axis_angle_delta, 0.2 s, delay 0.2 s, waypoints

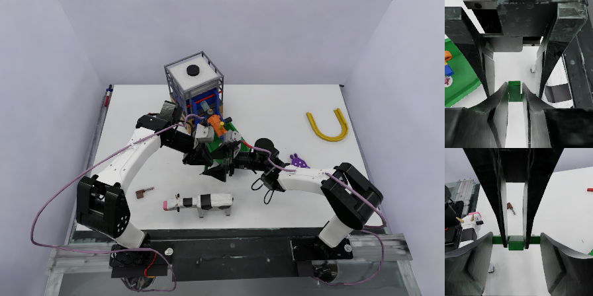R 247 80 194, 12 99 -3, 99 -12 -11, 59. L 248 72 213, -15 -88 -46, -99 11 11, 15. Camera -169 60 981, 52 -3 -86, -3 -100 2

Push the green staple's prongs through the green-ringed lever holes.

right position: 0.2 0.0 0.0; rotation: 0.38 -0.74 0.55 0.2; gripper: 1.9
left position: -0.1 0.0 0.0; rotation: 0.02 0.12 0.99 0.5; gripper: 2.8
